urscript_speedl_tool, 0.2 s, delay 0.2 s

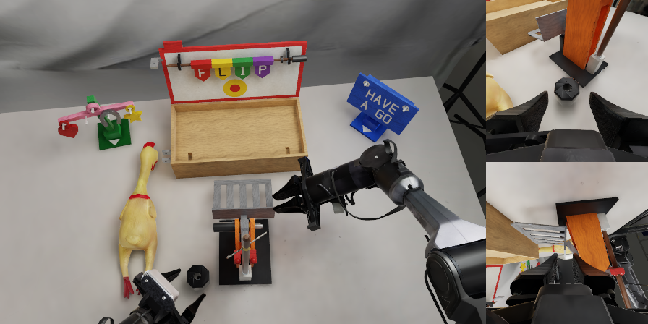R 80 767 267, -80 59 -13, 3 -17 -98, 24. L -118 834 102, 54 62 57, 74 -1 -68, 70. Camera 899, 0 90 43, 100 0 0

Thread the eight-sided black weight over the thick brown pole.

speedl(in_tool([0.000, 0.000, 0.000, 0.00, 0.00, 0.00]), a=5) # right
rq_move(192) # right
speedl(in_tool([0.000, 0.000, 0.000, 0.00, 0.00, 0.00]), a=5) # left
rq_move(76) # left
